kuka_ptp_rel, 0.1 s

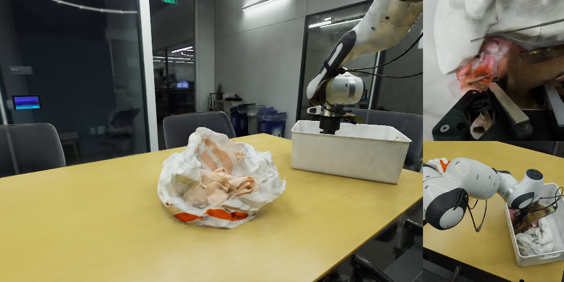R joints -17 37 -9 -101 7 139 -83, 597 -279 48, -1 1 -100, -81 58 1, 47. Camera 18 554 351, 86 -44 -26, -46 -89 0

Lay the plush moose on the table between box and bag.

PTP_REL {A1 0.23, A2 -2.06, A3 -0.31, A4 -0.11, A5 -0.37, A6 -1.89, A7 0.28}
GRIP(6.4)
